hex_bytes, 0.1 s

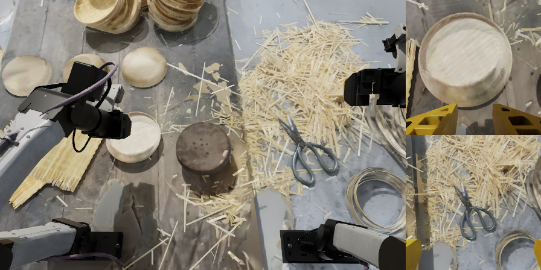R 337 480 301, -1 87 49, 100 1 0, 94. L -231 648 302, 15 95 28, 99 -12 -11, 28. Camera 801, -2 92 40, 100 2 0

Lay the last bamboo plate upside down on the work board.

8008008008008008000007EE7EF80A7F97FF7B4B57
